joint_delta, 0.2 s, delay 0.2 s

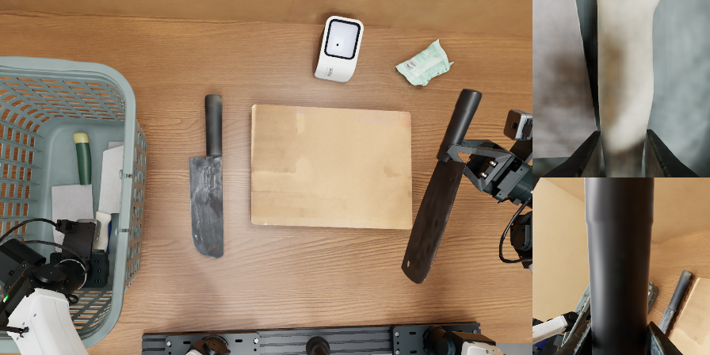R joints -7 87 53 32 -71 56, 393 -142 313, 45 89 -2, 45 -25 -86, 31. L joints 56 103 62 -46 9 57, 201 492 44, 15 -6 -99, -2 -100 6, 25. Camera 296 205 851, 9 -9 -99, -1 -100 9

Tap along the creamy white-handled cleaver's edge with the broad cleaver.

R500500500500500500469 L499512487517501501475
